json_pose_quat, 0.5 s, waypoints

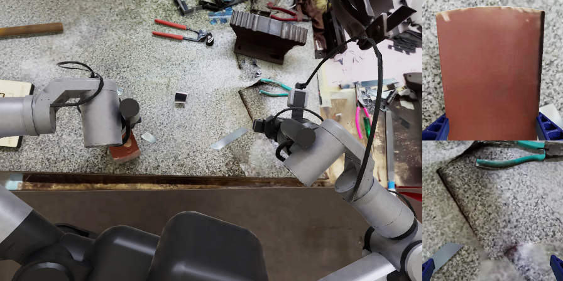R 460 -156 135, 54 9 -84, 17 -98 0, 100. L 313 266 77, 19 16 -97, 66 -76 0, 72. Camera 137 47 862, 28 -5 -96, 29 -95 14
{"right": {"position": [0.460, -0.156, 0.135], "rotation": [0.023, -0.955, -0.084, -0.282], "gripper": 0.100}, "left": {"position": [0.313, 0.266, 0.077], "rotation": [0.044, -0.929, -0.347, -0.119], "gripper": 0.072}}

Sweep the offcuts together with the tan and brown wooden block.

{"right": {"position": [0.460, -0.156, 0.134], "rotation": [0.023, -0.955, -0.085, -0.282]}, "left": {"position": [0.318, 0.274, 0.060], "rotation": [0.044, -0.927, -0.352, -0.120], "gripper": 0.071}}
